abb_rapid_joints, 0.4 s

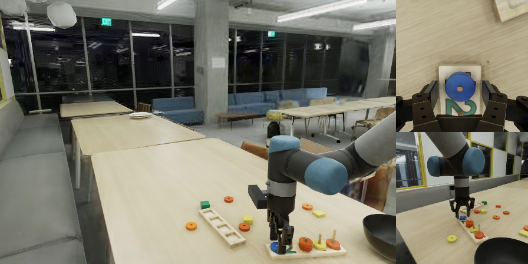R joints -200 -76 122 -137 -90 -69, 490 -35 36, 0 0 -100, 76 -65 0, 52. Camera 188 569 509, 70 -68 -23, -70 -71 -1
MoveAbsJ [-199.9,-75.6,122.5,-136.7,-89.9,-69.5], vmax, fine, tool0;
g_MoveTo 51.7;

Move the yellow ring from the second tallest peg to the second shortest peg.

MoveAbsJ [-203.8,-81.0,123.8,-132.5,-89.9,-73.9], vmax, fine, tool0;
